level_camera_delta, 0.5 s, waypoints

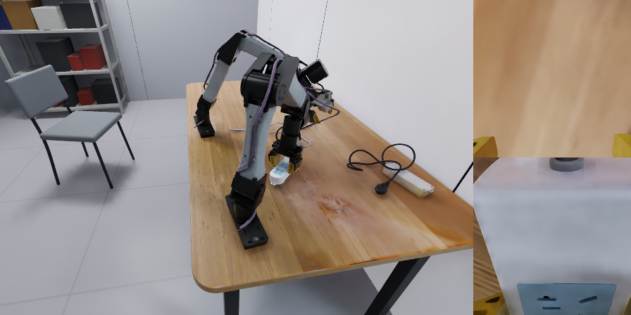R 171 541 714, -8 99 -12, 81 -1 -59, 51. L 360 443 934, 62 76 -18, -74 50 -45, 59. Camera 585, 0 57 82, 100 -1 0

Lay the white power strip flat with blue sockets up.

R491496486497500503459 L499409519501499506501
